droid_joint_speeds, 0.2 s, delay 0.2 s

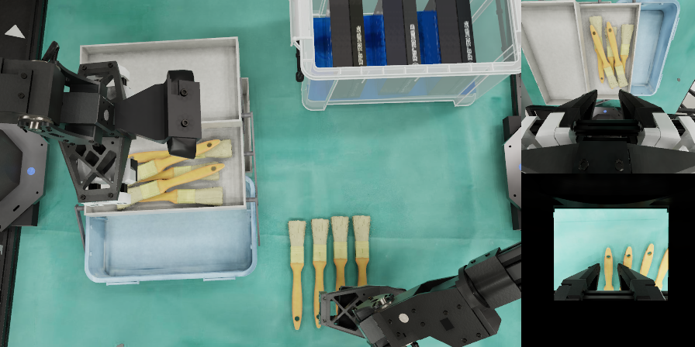R joints 32 22 19 0 51 -56, -209 -141 18, 1 -1 -100, 3 100 -1, 27. L joints -2 -16 22 0 79 -6, -12 178 218, 1 -7 -100, -100 -6 0, 35. Camera -150 0 799, 18 3 -98, 1 -100 -2

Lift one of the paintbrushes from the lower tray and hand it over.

[-0.02, -0.27, -0.10, -0.05, 0.23, 0.47, 0.55, -0.12, 0.13, 0.08, -0.01, -0.12, -0.36, 0.55]
